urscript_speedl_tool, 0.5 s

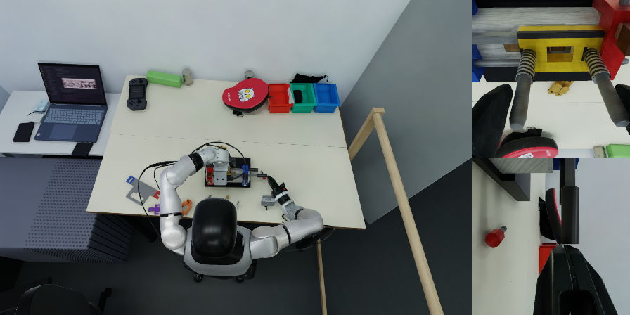R 167 1050 468, -48 5 87, -2 -100 4, 0. L -37 990 495, 0 96 26, -100 0 1, 79. Camera 1126, 2 88 48, 100 -2 0

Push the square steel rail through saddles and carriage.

speedl(in_tool([0.023, 0.001, 0.014, 0.01, 0.00, 0.00]), a=5) # right
rq_move(255) # right
speedl(in_tool([0.000, 0.000, 0.000, 0.00, 0.00, 0.00]), a=5) # left
rq_move(5) # left
